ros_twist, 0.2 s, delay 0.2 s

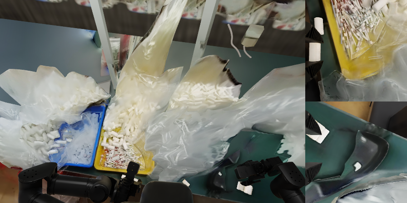R 250 -411 80, -4 19 -98, 97 23 0, 50. L 223 127 68, 39 -14 -91, -34 -94 0, 32. Camera 22 35 1252, 49 1 -87, 2 -100 0

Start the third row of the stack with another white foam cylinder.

right_twist: {linear: {x: 0.018, y: 0.231, z: 0.003}, angular: {x: -0.38, y: 0.02, z: 1.63}}
right_gripper: {position: 0.051}
left_twist: {linear: {x: 0.000, y: 0.000, z: 0.000}, angular: {x: 0.00, y: 0.00, z: 0.00}}
left_gripper: {position: 0.031}
